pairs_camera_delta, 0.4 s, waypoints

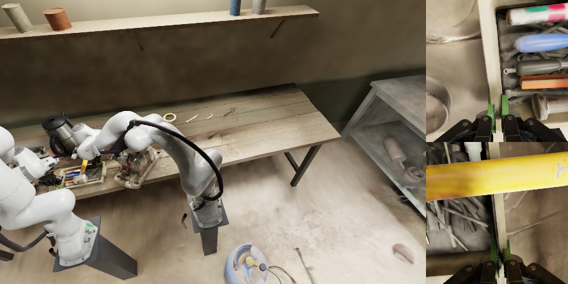R -755 144 1352, -7 65 75, -18 -75 64, 9. L -951 272 1243, 2 65 76, 98 -16 11, 10. Camera 1154, 0 -66 -76

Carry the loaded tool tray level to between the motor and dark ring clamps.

R: position x=+0 y=-2 z=-2 rotation rx=+0.1 ry=-0.1 rz=+0.2 grip=+22 | L: position x=+0 y=-5 z=-6 rotation rx=-0.1 ry=+0.0 rz=-0.2 grip=+22
